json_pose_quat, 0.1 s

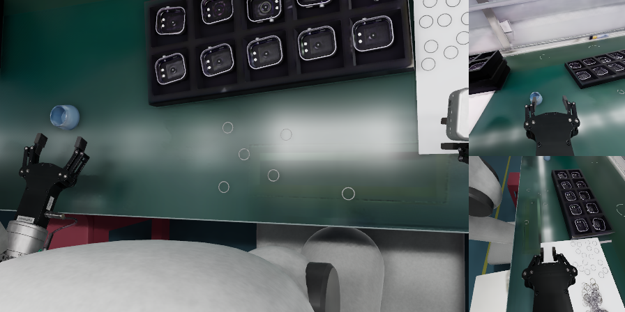R 203 -220 74, 7 73 -68, 100 -5 5, 22. L 211 358 80, 92 -6 -38, -10 -99 -8, 69. Camera 144 -204 702, 6 38 -92, -1 -92 -39
{"right": {"position": [0.203, -0.220, 0.074], "rotation": [0.259, -0.658, -0.640, -0.302], "gripper": 0.022}, "left": {"position": [0.211, 0.358, 0.080], "rotation": [0.006, -0.828, 0.065, -0.558], "gripper": 0.069}}

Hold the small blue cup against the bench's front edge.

{"right": {"position": [0.211, -0.203, 0.076], "rotation": [0.275, -0.606, -0.696, -0.271], "gripper": 0.016}, "left": {"position": [0.208, 0.370, 0.068], "rotation": [0.032, -0.826, -0.007, -0.563], "gripper": 0.070}}
